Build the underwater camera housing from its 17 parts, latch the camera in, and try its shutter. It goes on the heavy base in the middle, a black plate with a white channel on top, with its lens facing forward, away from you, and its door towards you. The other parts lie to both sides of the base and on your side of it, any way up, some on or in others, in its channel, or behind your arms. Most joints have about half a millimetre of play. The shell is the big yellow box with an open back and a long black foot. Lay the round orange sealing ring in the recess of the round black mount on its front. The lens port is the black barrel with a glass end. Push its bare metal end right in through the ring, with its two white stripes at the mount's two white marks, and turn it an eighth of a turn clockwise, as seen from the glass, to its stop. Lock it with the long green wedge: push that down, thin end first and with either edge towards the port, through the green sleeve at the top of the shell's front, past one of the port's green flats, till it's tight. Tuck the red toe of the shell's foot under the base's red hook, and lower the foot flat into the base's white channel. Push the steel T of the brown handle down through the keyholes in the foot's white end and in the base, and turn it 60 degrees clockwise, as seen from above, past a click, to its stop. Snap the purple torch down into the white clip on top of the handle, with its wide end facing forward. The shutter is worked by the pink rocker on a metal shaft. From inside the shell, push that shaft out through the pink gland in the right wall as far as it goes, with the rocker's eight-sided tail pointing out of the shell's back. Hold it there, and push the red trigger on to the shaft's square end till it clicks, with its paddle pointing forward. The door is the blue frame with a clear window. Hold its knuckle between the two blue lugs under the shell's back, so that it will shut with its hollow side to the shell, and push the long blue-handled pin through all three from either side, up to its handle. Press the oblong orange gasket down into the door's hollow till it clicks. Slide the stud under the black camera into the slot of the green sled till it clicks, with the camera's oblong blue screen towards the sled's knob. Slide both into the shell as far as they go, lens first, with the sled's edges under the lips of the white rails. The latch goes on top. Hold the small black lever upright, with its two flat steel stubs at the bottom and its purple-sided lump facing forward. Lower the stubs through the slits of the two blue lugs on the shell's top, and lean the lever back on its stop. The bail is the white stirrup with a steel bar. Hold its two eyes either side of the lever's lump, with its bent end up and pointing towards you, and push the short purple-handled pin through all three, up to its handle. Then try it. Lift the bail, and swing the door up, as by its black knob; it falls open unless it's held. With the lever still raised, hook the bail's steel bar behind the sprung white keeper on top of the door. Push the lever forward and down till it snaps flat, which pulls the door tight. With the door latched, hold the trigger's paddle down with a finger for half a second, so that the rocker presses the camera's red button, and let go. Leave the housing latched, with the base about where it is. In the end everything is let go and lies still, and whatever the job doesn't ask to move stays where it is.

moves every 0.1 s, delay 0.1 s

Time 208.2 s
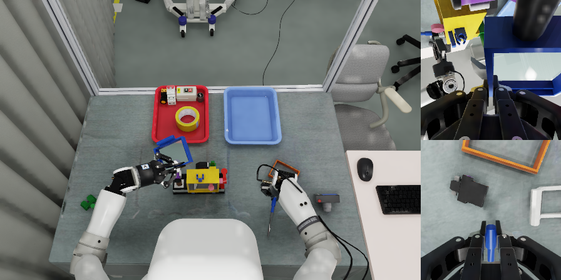C560 R567815360500600504596501474016e583746296 L481762372590526536529528408007e411754293

L528474463504516493494
L529470462504517491494
L523477470503513492494
L518482478502509494494e492489508
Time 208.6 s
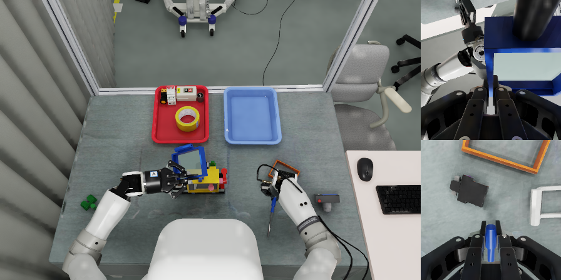C560 R567815360500600504596501474016e583746296 L493751356598513515511530405007e408752293

L509490489501505497494e489488507
L500498498
L499499502
hold
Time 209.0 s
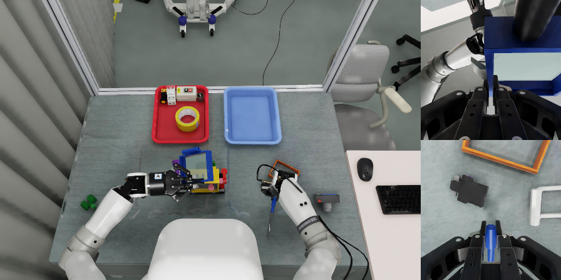C560 R567815360500600504596501474016e583746296 L497748352599509509506531405007e406749295

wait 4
L500514493499500506494
L502528487498501512494
L503542479497502517494e486490498
L503549474497502521494e485488500
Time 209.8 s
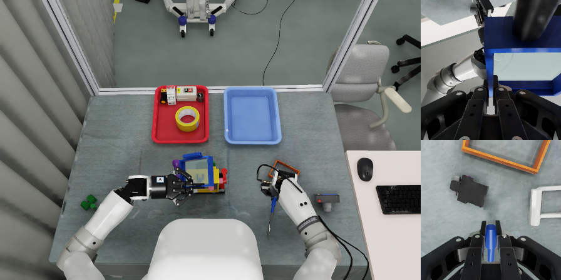C560 R567815360500600504596501474016e583746296 L497756349597521508501530405007e405749294

L500552473497501522494
L502551473497500519494
L503554473495498516494
L503555476493497514494e504508494
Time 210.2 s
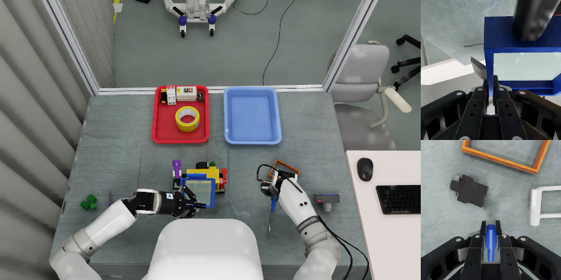C560 R567815360500600504596501474016e583746296 L497778339586550507493526404007e402748293

L505556482490495511494e511510498
L505557490488494510494
L512556499487495508494
L517555506486497507494
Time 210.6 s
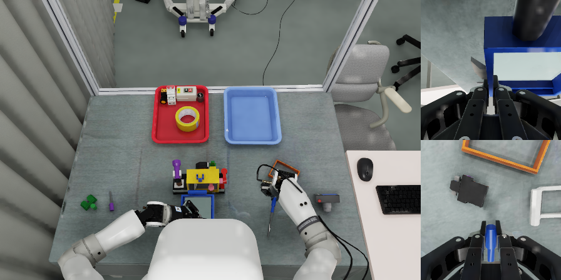C560 R567815360500600504596501474016e583746296 L498803333576565505497511401007e407752292

L516540508489498505494
L514526508493499503494
L509512504497500501494
L505502501
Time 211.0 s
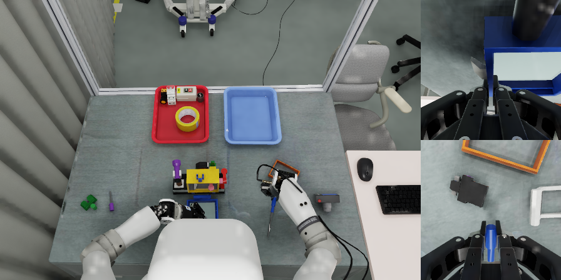C560 R567815360500600504596501474016e583746296 L503818336571571498500497400007e420756296

hold
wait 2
Re509489505
Re515477512
R505498502e516471515
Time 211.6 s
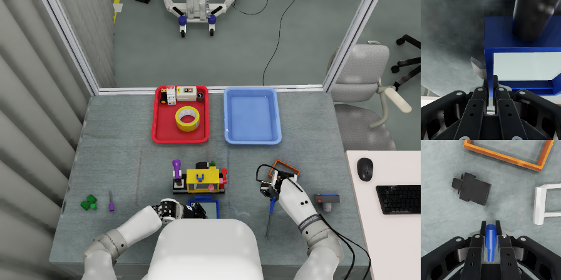C560 R566815359499600504596502473016e584744298 L503818336571571497500496400007e421756297

R505499501e513468517
R510497504502501497490e511464519
R516493508503502496490e509464518
R518493509504502495490
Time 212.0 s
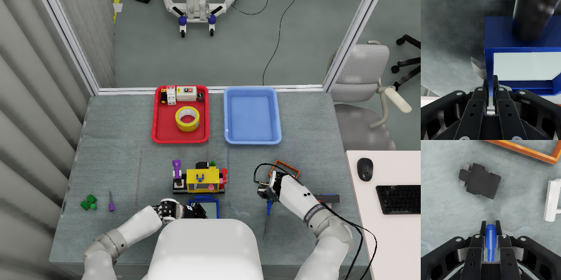C560 R563816358496600501597504476016e588735303 L503818336571571497500496400007e421756297

R517496508504502495490
R511500502501503498490
R507500501
R504501498
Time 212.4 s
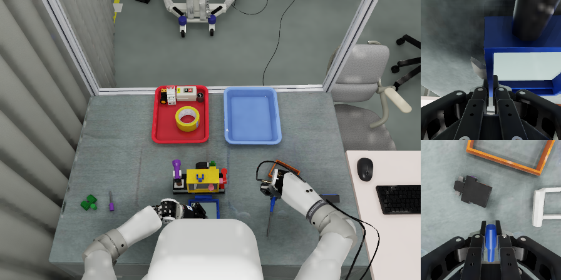C560 R566814361500600505597502474016e589731305 L503818336571571497500496400007e421756297

R502503495
R501502496
R500502498
hold
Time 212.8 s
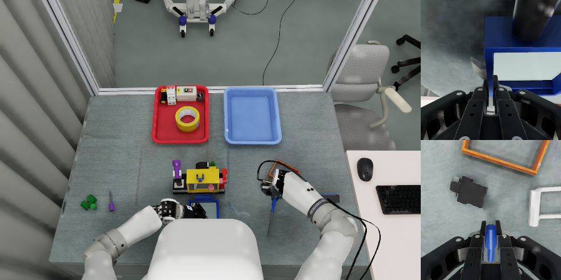C560 R567814360500600505596501474016e590730305 L503818336571571497500496400007e421756297

hold
hold
hold
R489497500500503508490
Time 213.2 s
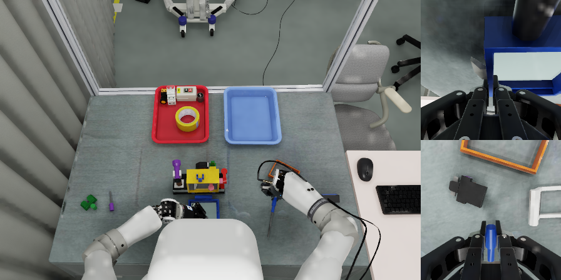C560 R567814360500600504596501473016e590730305 L503818336571571497500496400007e421756297

R479494501500506517490
R475495505501509525490
R473497510502513530490
R477501515505516529490
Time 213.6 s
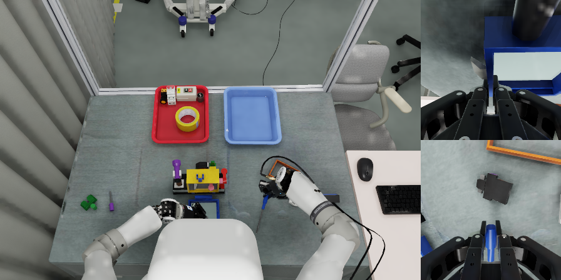C560 R557812362471596508589529465016e591732303 L503818336571571497500496400007e421756297

R478505518507518528490
R481505516507519528490
R485504514508520527490
R492503509509523522490
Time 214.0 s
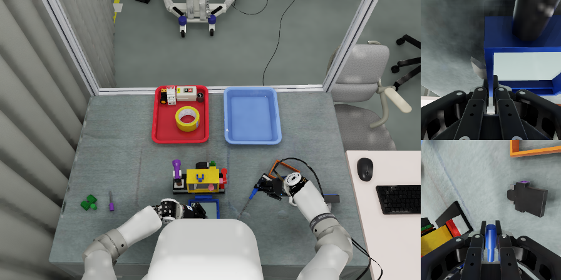C560 R549811371440573531556567452016e589741296 L503818336571571497500496400007e421756297

R496503503509526519490
R501503495510528514490
R506504491509530509490
R507504488507529503490
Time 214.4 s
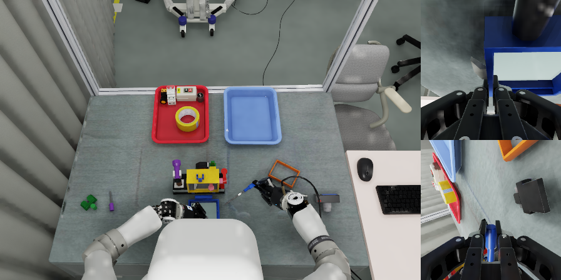C560 R548811375445551567518585450016e589751283 L503818336571571497500496400007e421756297

R506504488505528499490
R504505488502526495490
R505508489499525492490
R502506491499520493490
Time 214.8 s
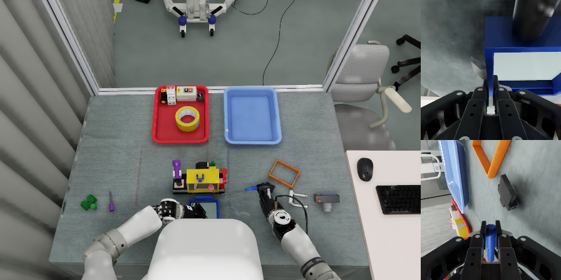C560 R552812371481547586502588452016e586759270 L503818336571571497500496400007e421756297

R499504493499514495490
R499502496499507498490
R498501498
hold
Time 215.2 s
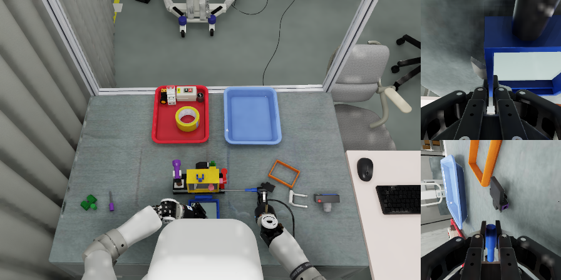C560 R552813369499549587499587451016e580763267 L503818336571571497500496400007e421756297

hold
L499500502500499501494
L499500504
L500499505
L500499506
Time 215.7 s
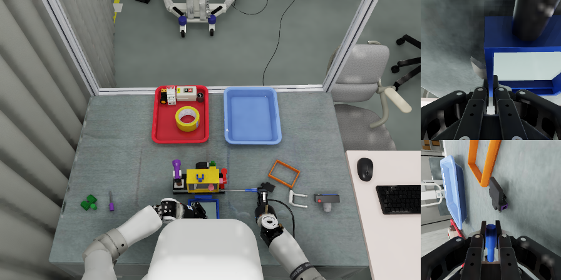C560 R553814369499549587499587451016e580763267 L503818337570572498500497400007e421756297

L500499505
L500499504
L500500504e500494507
L500500505e500494508
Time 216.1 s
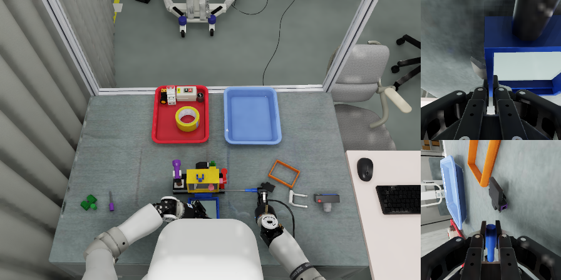C560 R553814369499549587499587451016e580763267 L503818338570571498500497400007e422755298

L498500506
L498500507
L498501506
L499501505
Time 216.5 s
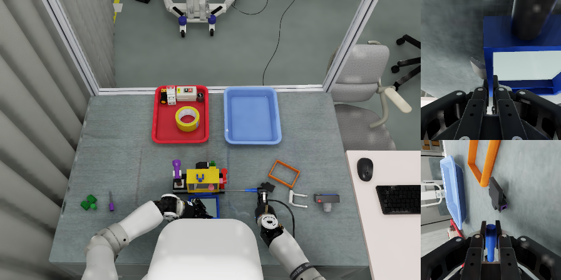C560 R553814369499549587499587451016e580763267 L503818340570571498500497400007e423753300

L499501502
hold
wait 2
L499500500500500501494
L498499500500501502494
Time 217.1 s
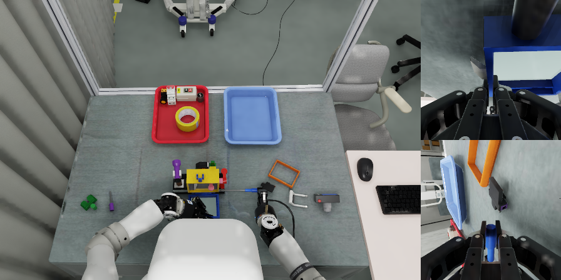C560 R553814369499549587499587451016e580763267 L503818341570572498500497400007e423753301

L499498500
L499498500
L499498500
L499498500
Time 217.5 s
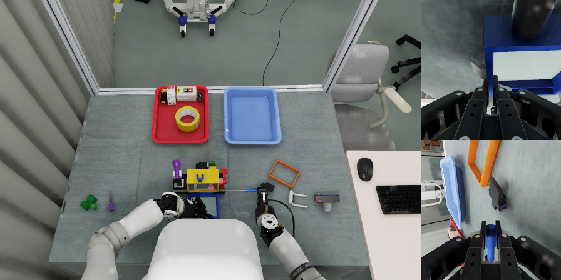C560 R553814369499549587499587451016e580763267 L503818341569572497499497400007e423753301

L500498500
L500497501e497494505
L500498501e497494505
L499499501
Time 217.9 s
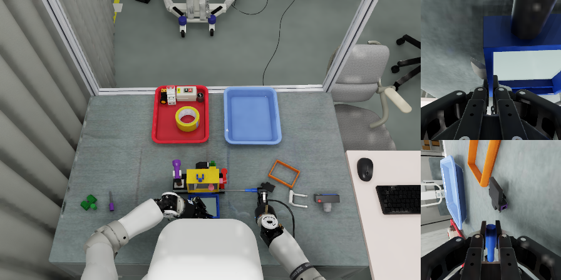C560 R553814369499549587499587451016e580763267 L503817341569572497500496400007e422752302

hold
hold
R498500500499499500490
R496500499
R495499500
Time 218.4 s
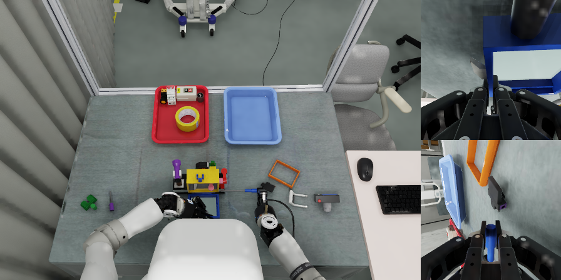C560 R552814369499550587499587450016e580763267 L503817341569572497499497400007e422751303

R493500500
R492500500
R492499500
R492499501
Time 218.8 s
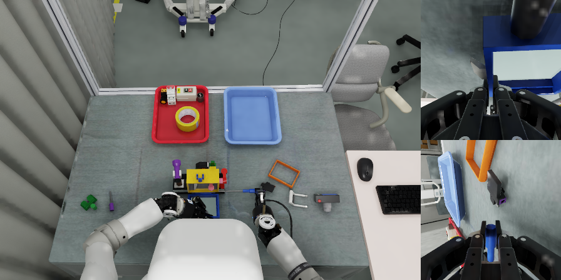C560 R550814368499550587499587450016e579763267 L503817341569572497500497400007e422751303

R494499501
R496499501
R497500501
R495499501
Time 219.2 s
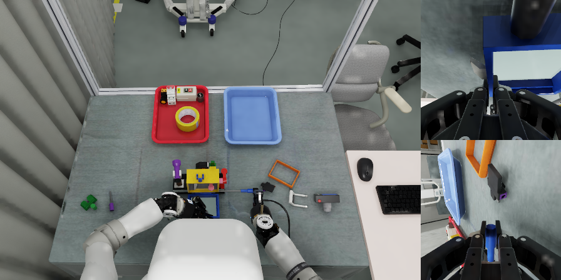C560 R548814368499550587499587450016e578764267 L503817341569572497500497400007e422751303

R496499501
R494500500
R493499500500499500490
R494499501
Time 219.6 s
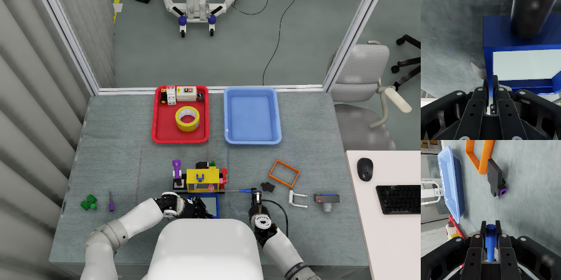C560 R546814368499550587499587450016e577764267 L503817341569572497500497400007e422751303

R495499501
R494500500
R494500500
R495499501
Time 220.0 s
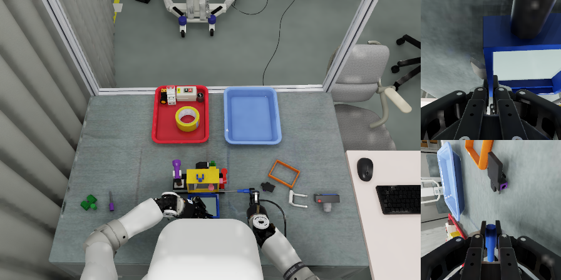C560 R544814368498550586499586450016e576764268 L503817341569572497500497400007e422751303

R495499501
R495499500
R494499500
R492499500
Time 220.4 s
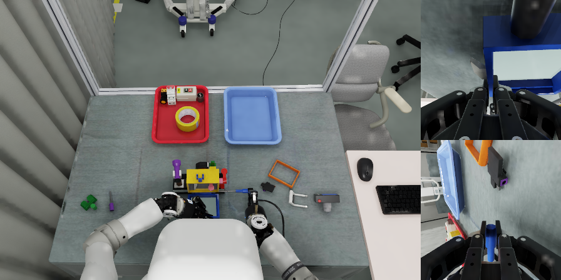C560 R543814368499550586499586450016e575765268 L503817341569572497500497400007e422751303

R491499500
R491499500
R492499500
R492499501
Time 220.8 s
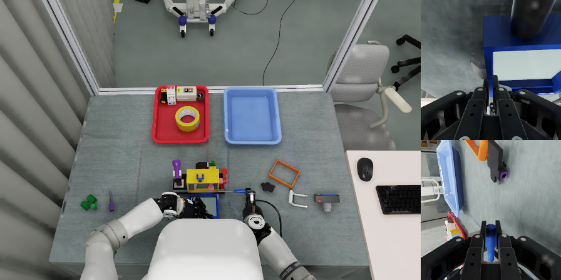C560 R540814368498550586499586450016e574765268 L503817341569572497500497400007e422751303

R491499501
R492500501
R492500501
R493499500
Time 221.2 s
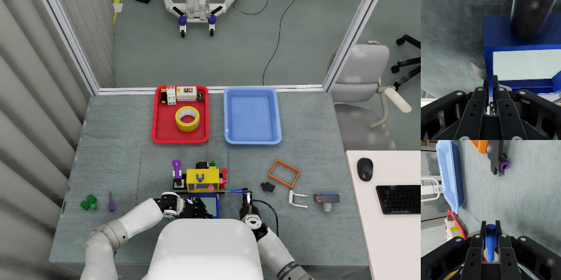C560 R537814368498550586499586450016e572766269 L503817341569572497500497400007e422751303

R492499500
R492500500
R491500501
R489499500
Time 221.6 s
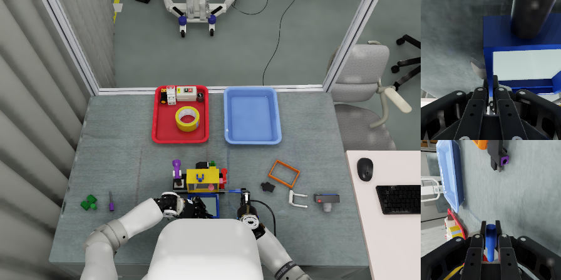C560 R535814368499550586499586450016e570766269 L503817341569572497500497400007e422751303

R491499500
R490500500
R488500500
R489499500
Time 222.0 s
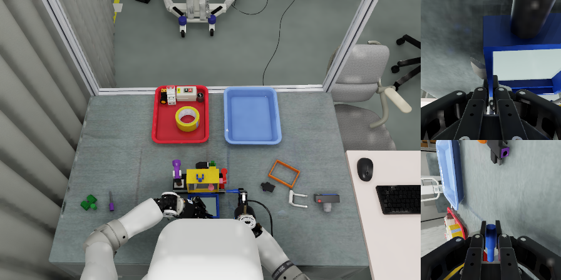C560 R533814368499550587499587450016e569767269 L503817341569572497500497400007e422751303

R490499500
R488499500
R487499500
R489500500
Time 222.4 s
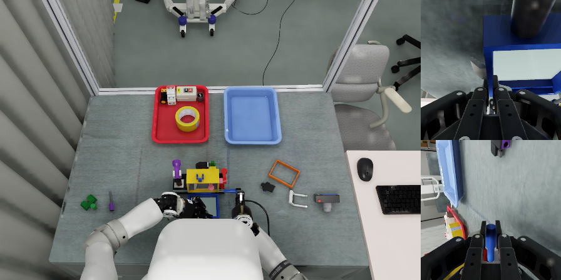C560 R530813368499550587499587450016e567767270 L503817341569572497500497400007e422751303

R489500500
R492500500
R493499500
R494499500
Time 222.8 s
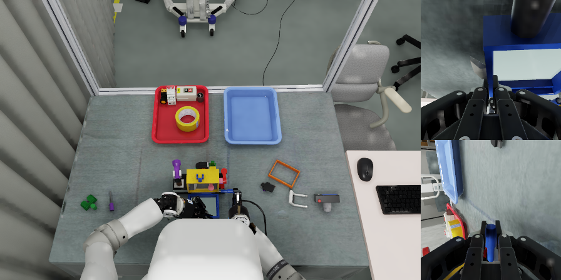C560 R528814368499550586499586450016e565767270 L503817341569573497500497400007e422751303

R493500500
R492500500
R492499500
R492499500
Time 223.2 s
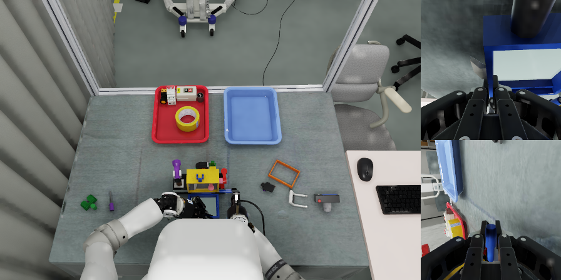C560 R526813368499550587499587450016e564767270 L503817341569573497500497400007e422751303

R490500500
R488500500
R492499500
R495499500
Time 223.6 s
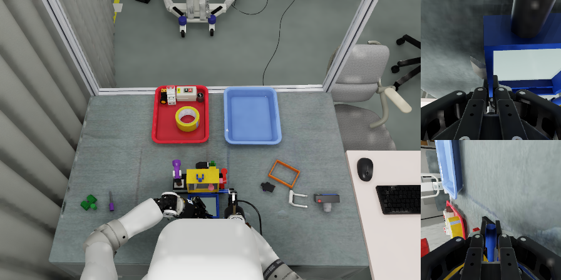C560 R524813368499550586499586450016e562768271 L503817341569573497500497400007e422751303

R495500500
R493500500
R493499500
R495499500
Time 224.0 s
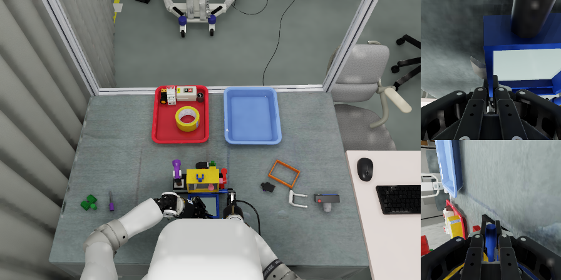C560 R522813368499550586499586450016e562768271 L503817341569573497500497400007e422751303

R496500500
R496500500
R497500500
R497500500
R497499500
R497499500
R497500500
R497500500500499500514
R497500500500499500509
R498500500500499500506
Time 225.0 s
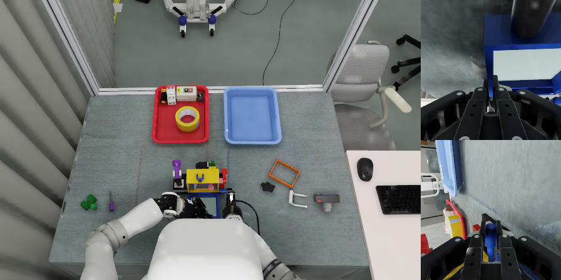C560 R521813368498550587500587450021e561768271 L503817341569573497500497400007e422751303

hold
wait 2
R501497496
R502495491
R502493484
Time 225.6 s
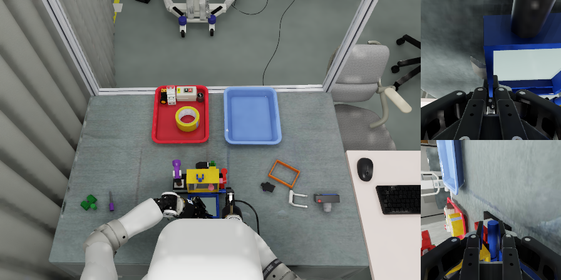C560 R521812367498550587500587450024e562768271 L503817341569573497500497400007e422751303

R502492479
R519489486496490493500
R538487495492481485500
R552483505493479480500 L500503501503500500494
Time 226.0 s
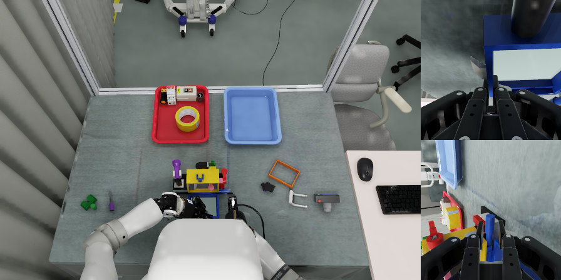C560 R525808361492555583511583446024e570766267 L503817341569573497500497400007e422751302

R551483507493479480500 L500506501507500500494
R532489506496489488500 L500504500504499500514
R512494505500498496500 L499501500501499500509
L499500500500500500506
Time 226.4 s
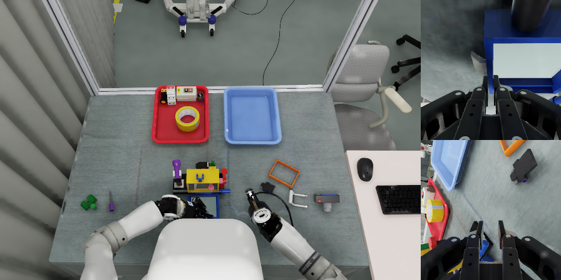C560 R540804362487564576540573445024e589756273 L503818342569572502500503400013e422752302

L499501499
L499502499
L499502499
R521498505497492491500 L496497499
R542497511493484481500 L492493499
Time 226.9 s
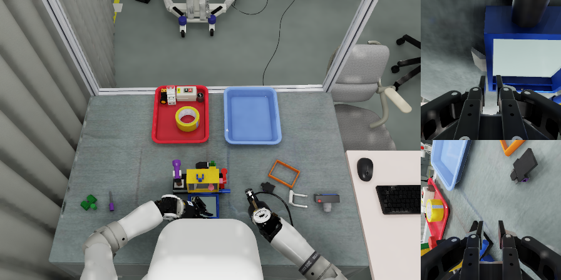C560 R541804362485566574543572445024e590754274 L503818342569572502500503400016e421752301

R557496521493485476500 L487488500
R555498522492487477500 L484485500
R555502523491491477500 L465484505509495501500
R555504523491494477500 L448483511517490503500
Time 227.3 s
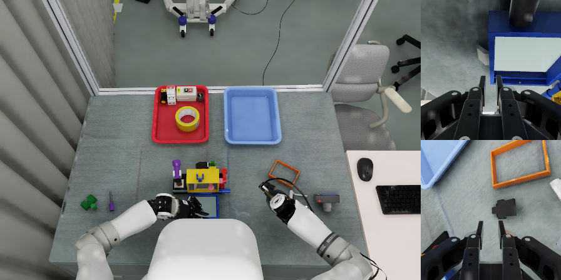C560 R561805368493579561573545449024e599741285 L497812342569572505501505400016e414750299

R552508520490497477500 L438489507518488506500
R552511517489499476500 L439490504518488507500
R535514510490500482500e483487529 L439493501516488508500
R522513505492501488500e483492522 L438495500515487509500
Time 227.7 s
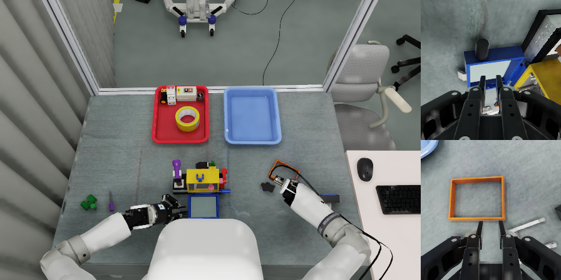C560 R583810373518587546585510448024e597733296 L474806347560571536516534407016e395745288

R510506503496500494500 L438495499514487511500
R501501502 L439495497513487512500
L440493496512488512500
L440493495512488512500
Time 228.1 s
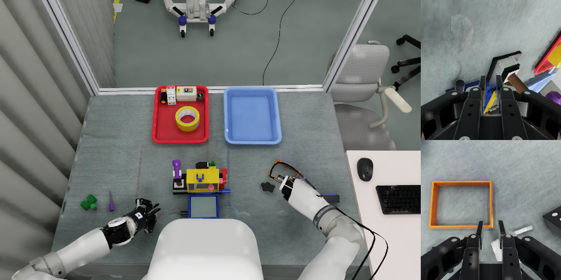C560 R587813374525587542585500447024e593731301 L449803348540567562526557422016e383738276

L439492495512488513500
L440492493510488514500
L441490492510488514500
L441489491510488514500
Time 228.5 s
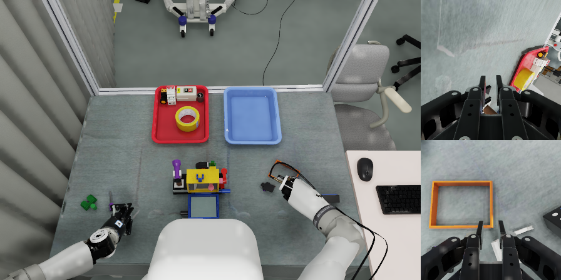C560 R587813374525587542585500447024e593731301 L423798348514559579526575439016e376730267

Re500495504 L441489489509488515500
Re500494504 L442487489509488515500
R502498502 L442486488508488515500
L442486487507488516500
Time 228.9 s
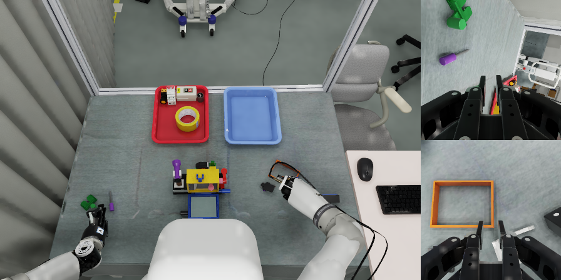C560 R587813374525587542585500448024e593730302 L399792345488546588518588457016e372724262

L443485487507488516500
L444484486507488516500
L456487488505491513500
L468491490503493509500
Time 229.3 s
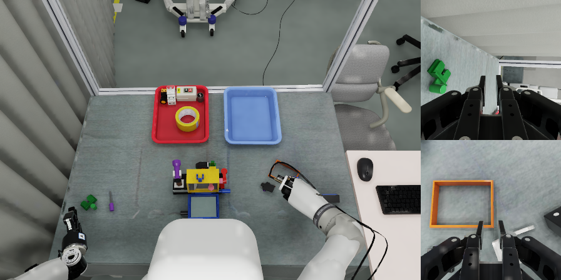C560 R587813374525587541585501447024e593730302 L376785340464530588504595469016e370719259

L484495495502496505500e500501493
L495499498e500502494
L500504497
L500503499
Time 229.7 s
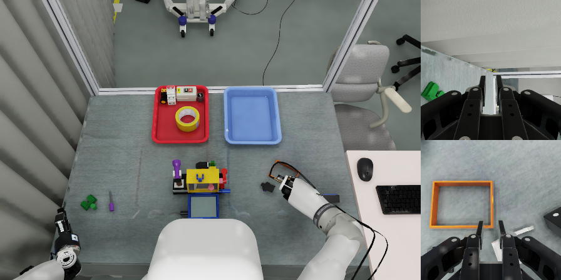C560 R587813374525587542585501447024e593730302 L370782339458525587499596472016e370719258

hold
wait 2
R503508504
R506516507501500499500
R503517506
